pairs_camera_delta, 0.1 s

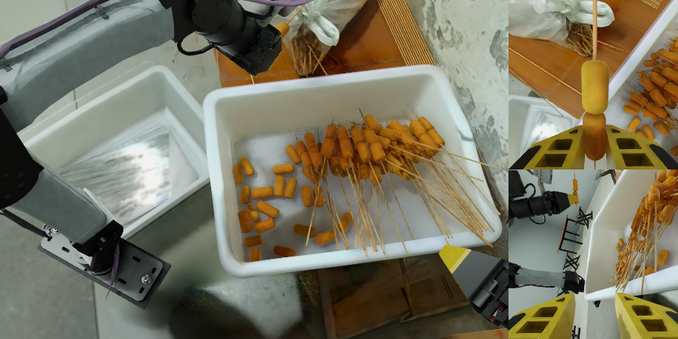R 246 109 617, -68 -56 47, 39 26 88, 32. L 11 -175 729, 36 4 93, 73 61 -30, 14. Camera 802, 0 -43 -90

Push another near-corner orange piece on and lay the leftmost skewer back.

R: position x=+0 y=+0 z=+0 grip=+1 | L: position x=-13 y=-23 z=+5 rotation rx=+1.1 ry=-4.0 rz=-15.2 grip=-4
